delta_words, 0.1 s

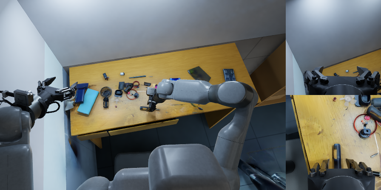R 40 1191 433, -28 96 2, 9 0 100, 46. L -289 687 358, 18 58 80, 97 1 -23, 89. Camera 1222, 1 92 40, 100 -1 0

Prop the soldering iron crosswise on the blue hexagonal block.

R left 5 down 15 tipaway 0 close 3
